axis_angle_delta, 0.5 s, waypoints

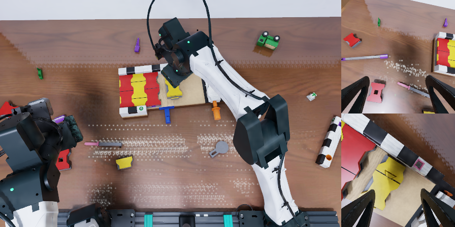R 460 23 97, 29 12 -95, 65 -75 11, 63. L 245 339 212, 68 25 -69, 33 -94 -1, 80. Camera 54 30 794, 35 2 -93, 0 -100 -2

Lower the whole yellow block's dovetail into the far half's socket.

right position: -0.6 -0.2 0.1; rotation: 0.01 0.15 0.99 27.6; gripper: 6.2
left position: 0.0 0.0 0.0; rotation: -0.49 0.77 -0.40 0.1; gripper: 8.0
